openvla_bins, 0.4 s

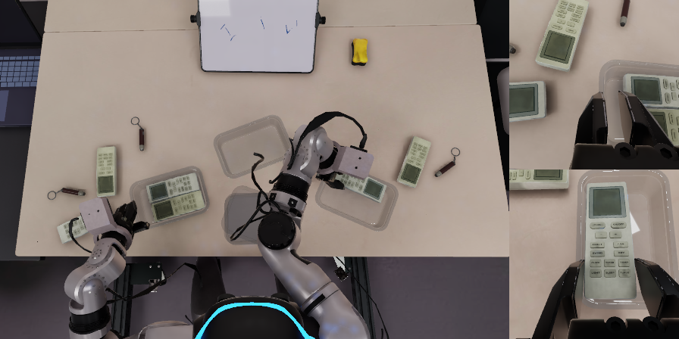R 202 16 788, 60 40 70, -38 90 -19, 43. L -280 79 782, -6 -54 84, 94 -31 -13, 14. Camera 846, -2 -21 -98

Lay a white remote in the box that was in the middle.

128 130 138 131 125 131 0 128 128 128 128 128 128 43
